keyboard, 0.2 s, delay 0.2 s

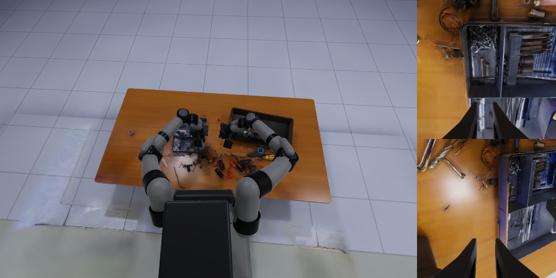R 50 1114 631, -45 89 6, -88 -46 10, 16. L -77 1147 647, 0 100 0, -100 0 5, 13. Camera 1261, -2 87 48, 100 2 0

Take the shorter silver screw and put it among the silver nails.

esc
